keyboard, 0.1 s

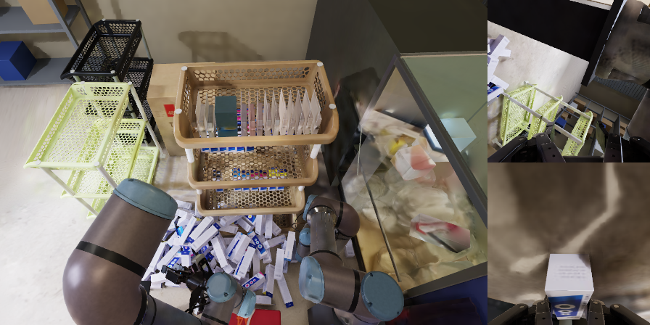R 439 1578 661, 41 65 64, -84 0 54, 41. L -262 991 230, -87 27 41, -41 -87 -29, 60. Camera 1028, 0 83 56, 100 1 0

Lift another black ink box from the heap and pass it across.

R> r4 s1 x40 L> x1
